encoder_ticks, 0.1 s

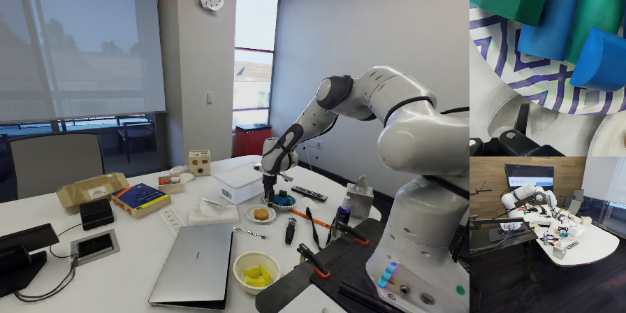R joints -33 66 16 -87 -30 148 -56, 624 -196 26, -2 -1 -100, -83 56 1, 88. Camera -87 580 657, 74 -57 -35, -60 -80 3
1676,2802,2230,1060,1703,3737,1407,88

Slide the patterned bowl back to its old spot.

1657,2800,2238,1051,1703,3749,1378,88
